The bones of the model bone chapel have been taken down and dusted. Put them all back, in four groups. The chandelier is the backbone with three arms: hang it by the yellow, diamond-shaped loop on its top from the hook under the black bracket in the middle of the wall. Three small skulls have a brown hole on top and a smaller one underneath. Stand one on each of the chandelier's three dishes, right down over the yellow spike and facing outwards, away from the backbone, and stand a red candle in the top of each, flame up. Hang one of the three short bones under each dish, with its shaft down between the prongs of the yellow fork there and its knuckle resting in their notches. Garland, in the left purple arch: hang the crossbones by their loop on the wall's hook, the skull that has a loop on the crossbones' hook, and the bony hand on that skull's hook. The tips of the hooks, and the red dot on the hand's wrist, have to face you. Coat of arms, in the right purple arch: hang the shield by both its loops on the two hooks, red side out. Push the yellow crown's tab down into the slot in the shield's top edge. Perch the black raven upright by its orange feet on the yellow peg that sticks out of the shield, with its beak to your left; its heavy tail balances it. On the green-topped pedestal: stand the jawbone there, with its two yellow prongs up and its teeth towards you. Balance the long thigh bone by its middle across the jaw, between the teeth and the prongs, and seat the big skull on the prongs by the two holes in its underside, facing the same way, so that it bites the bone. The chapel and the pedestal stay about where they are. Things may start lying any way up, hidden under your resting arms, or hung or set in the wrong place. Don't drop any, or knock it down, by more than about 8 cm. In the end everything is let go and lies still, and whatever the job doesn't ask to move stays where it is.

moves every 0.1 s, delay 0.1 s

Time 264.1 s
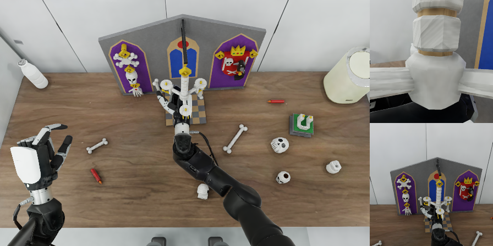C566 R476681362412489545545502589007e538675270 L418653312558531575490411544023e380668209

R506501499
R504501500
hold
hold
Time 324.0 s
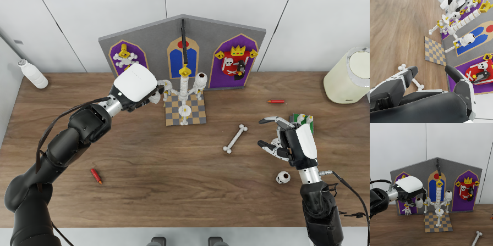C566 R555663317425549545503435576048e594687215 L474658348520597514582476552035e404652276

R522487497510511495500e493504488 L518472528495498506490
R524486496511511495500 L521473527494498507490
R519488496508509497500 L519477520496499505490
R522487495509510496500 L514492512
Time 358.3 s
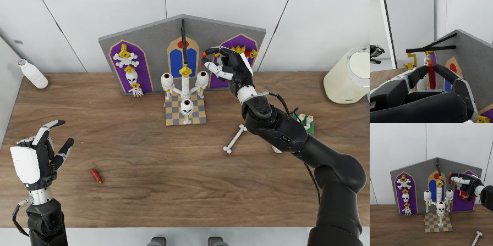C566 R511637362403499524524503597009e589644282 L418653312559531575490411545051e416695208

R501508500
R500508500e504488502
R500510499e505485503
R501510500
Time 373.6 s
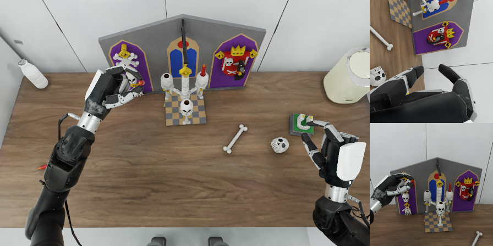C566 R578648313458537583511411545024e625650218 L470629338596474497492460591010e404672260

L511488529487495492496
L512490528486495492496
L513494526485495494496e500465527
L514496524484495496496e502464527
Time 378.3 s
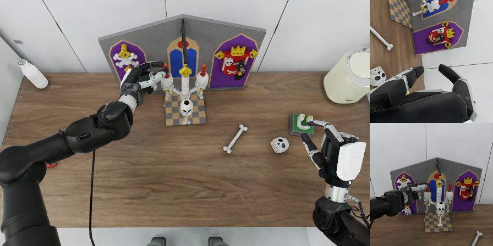C566 R578648313458537583511411545025e625650218 L484648359590477536469522592009e405634284

L500506500
L500503500
hold
hold
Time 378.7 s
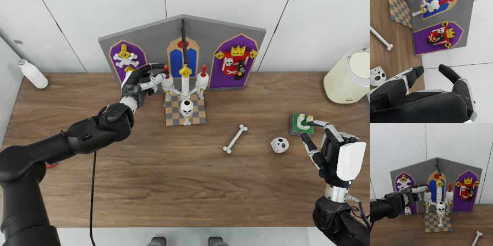C566 R578648313458537583511411545025e625650218 L484649359590476536469522592009e405634284

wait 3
L500501501499500500528
L500500501499500500528
L500500500500500500517
L500500500500500500506
hold
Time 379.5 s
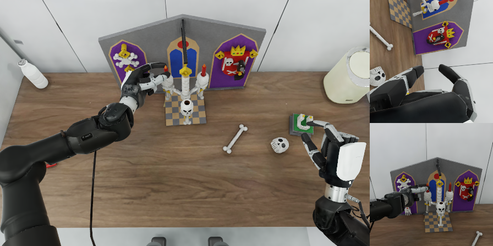C566 R578648313458537583511411545025e625650218 L484649359590476537468522592024e405634283

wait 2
L492502496
L483504492
L474506489
L469508488
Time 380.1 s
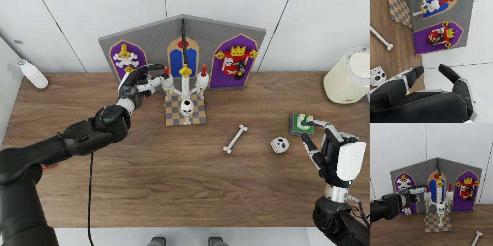C566 R578648313458537583511411545025e625650218 L479650357590477536469522592024e401634280

L468499484502501496500
L468489481504503492500
L469485481505503491500
L467479476508504491500
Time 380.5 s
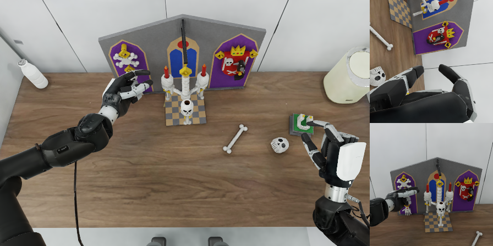C566 R578648313458537583511411545025e625650218 L469647351589468532474521594024e390634272

L466473470511505491500
L466471464513506493500
L467472462514506495500
L474477463513506498500e476503460
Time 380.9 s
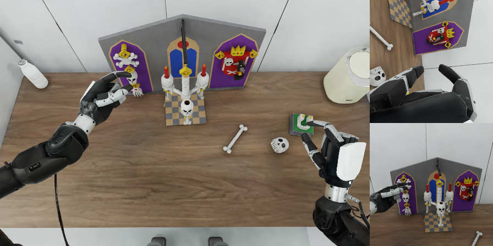C566 R578648313458537583511411545025e625650218 L458635338587454516485505599024e379633259

L479482466512505500500e481506464
L483486470510504501500
L486489469511505503500
L488490466513506505500
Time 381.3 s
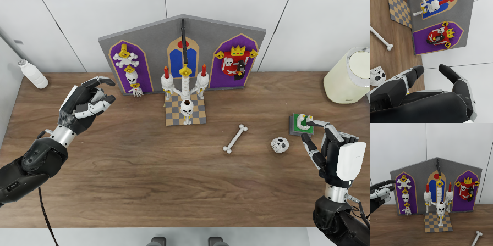C566 R578648313458537583511411545025e625650218 L452628326589454501493488599024e373634247

L491492474510504504500e491505476
L492497474510504506500e493507475
L492499468512505508500
L493504465513506510500
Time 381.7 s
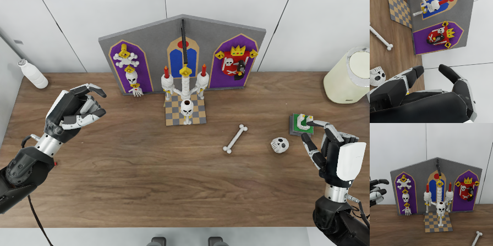C566 R578648313458537583511411545025e625650218 L450625315592463486503470595024e369633238

L493507468513504512500e493500473
L493513473511503514500e495503475
L492518476510502514500
L490524481509501516500
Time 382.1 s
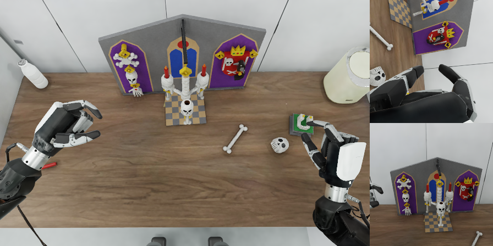C566 R578648313458537583511411545025e625650218 L448628304596485475516454588024e367633230

L490526484508500516500
L487529488507498517500e498503480
L485531491506497518500e498507479
L482534495504496517500
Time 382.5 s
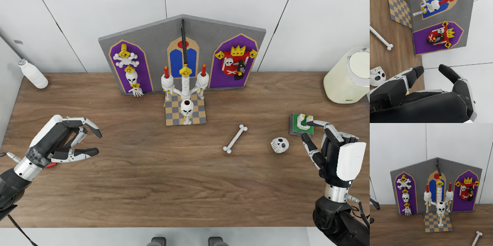C566 R578648313458537583511411545025e625650218 L444638298596512475528449581024e365631223

L480536497503495517500
L486524499501496511500
L484521501501495510500e500505488
L481526502502495513500e500507486
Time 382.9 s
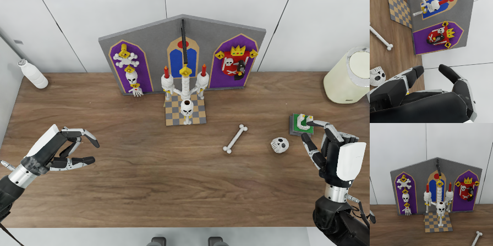C566 R578648313458537583511411545025e625650218 L439649297593531480534451580024e365631218

L483523502501495510500
L481526502499494510500
L478528502500493512500
L479524503500493511500e500502490
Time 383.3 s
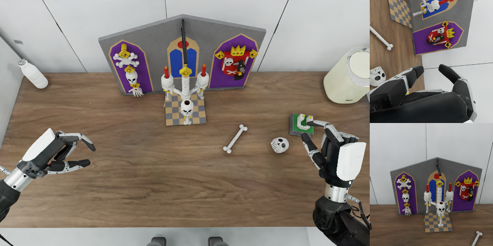C566 R578648313458537583511411545025e625650218 L432659297588546486536456582024e365632215

L477523503498493511500e500502490
L475524504498492512500
L476524503498492510500
L475524502498492510500
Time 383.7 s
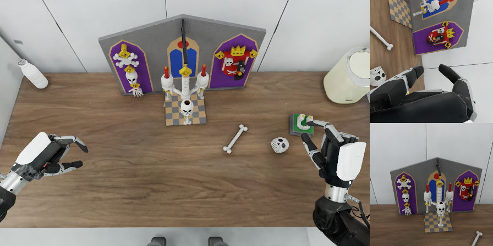C566 R578648313458537583511411545025e625650218 L424668299581559494534462586024e365631212

L472525502498491511500
L473523502497492510500
L472523501497492510500
L470523501497491511500
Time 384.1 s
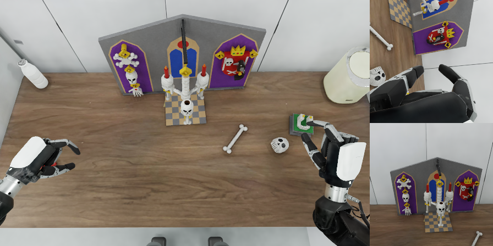C566 R578648313458537583511411545025e625650218 L414676300572569500530469590025e365630210

L472522501496491510500
L472522500496491509500
L470521500496490510500
L471519500496490509500
